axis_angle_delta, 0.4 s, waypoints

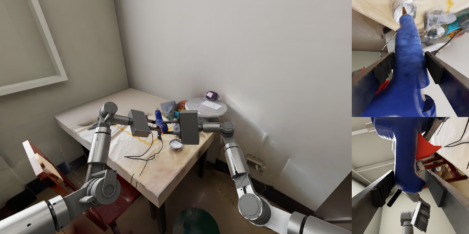R 681 51 289, 20 97 -13, -23 -9 -97, 49. L 784 100 226, 41 -79 -46, 91 35 21, 49. Base. Camera 53 0 733, 85 0 -52, 0 -100 0

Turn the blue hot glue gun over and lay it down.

right position: 0.0 0.0 0.0; rotation: 0.75 0.63 -0.20 0.1; gripper: 0.6
left position: 0.0 0.0 -0.1; rotation: 0.29 -0.92 -0.28 1.1; gripper: 7.8
base: 0.0 0.0 0.0
